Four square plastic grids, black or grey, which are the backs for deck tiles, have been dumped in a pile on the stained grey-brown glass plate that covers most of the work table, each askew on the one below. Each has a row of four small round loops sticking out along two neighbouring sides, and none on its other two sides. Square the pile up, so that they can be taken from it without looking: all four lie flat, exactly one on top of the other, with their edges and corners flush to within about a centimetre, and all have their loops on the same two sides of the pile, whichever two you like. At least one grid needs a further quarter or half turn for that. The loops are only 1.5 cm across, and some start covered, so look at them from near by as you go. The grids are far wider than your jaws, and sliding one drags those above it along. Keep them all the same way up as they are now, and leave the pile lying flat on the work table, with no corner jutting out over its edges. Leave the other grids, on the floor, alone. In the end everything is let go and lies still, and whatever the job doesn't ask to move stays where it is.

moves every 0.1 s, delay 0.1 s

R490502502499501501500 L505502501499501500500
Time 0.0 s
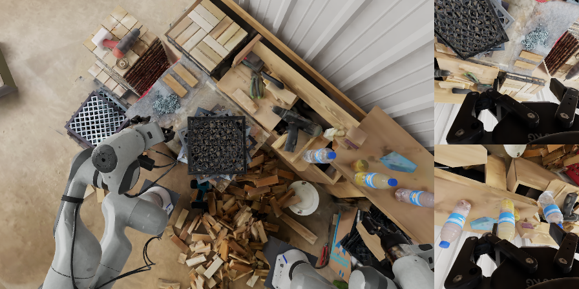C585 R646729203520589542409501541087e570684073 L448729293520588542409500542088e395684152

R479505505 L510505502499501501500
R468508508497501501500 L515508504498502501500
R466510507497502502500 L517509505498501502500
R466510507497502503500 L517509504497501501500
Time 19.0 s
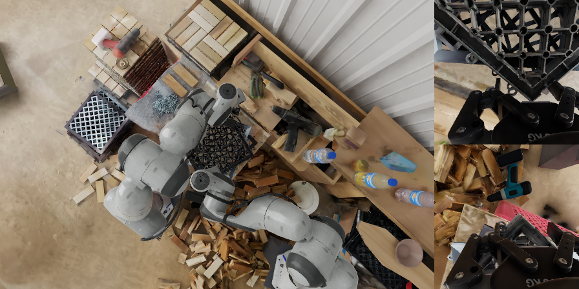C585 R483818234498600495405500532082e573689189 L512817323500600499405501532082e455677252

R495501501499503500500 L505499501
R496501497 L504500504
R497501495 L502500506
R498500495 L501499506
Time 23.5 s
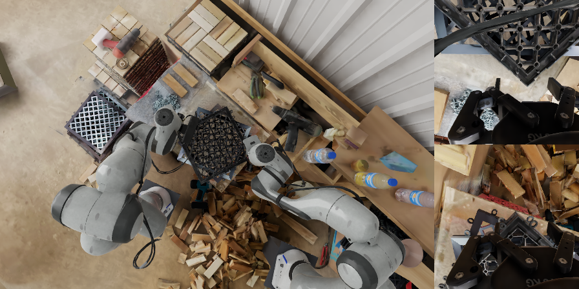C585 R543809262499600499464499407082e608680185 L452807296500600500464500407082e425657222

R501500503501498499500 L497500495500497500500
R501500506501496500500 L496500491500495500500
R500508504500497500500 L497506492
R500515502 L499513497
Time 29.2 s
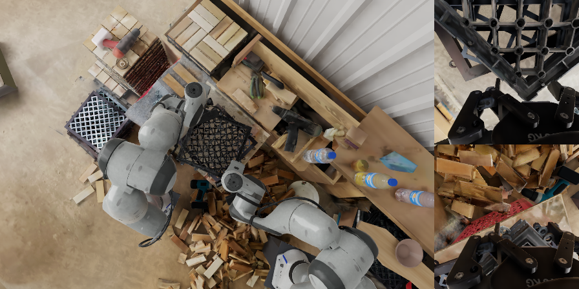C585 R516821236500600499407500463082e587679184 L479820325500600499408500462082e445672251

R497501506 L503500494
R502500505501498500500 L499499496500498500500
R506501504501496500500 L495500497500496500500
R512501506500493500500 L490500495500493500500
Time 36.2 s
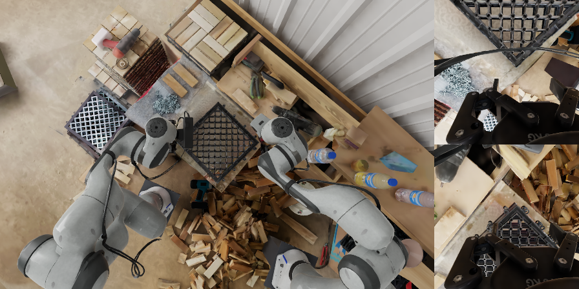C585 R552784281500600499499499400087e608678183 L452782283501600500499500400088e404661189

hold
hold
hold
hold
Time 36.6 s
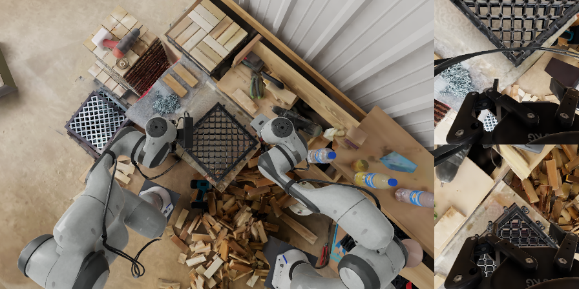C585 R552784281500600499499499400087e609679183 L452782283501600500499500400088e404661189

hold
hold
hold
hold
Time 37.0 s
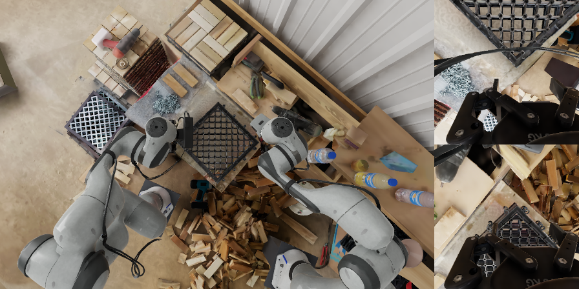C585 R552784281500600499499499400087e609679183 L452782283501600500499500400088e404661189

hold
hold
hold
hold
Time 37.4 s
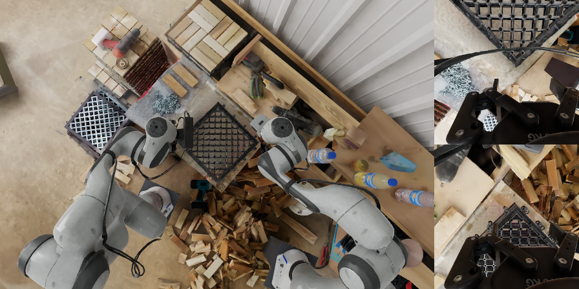C585 R552784281500600499499499400087e608679183 L452782283501600500499500400088e404661189

done
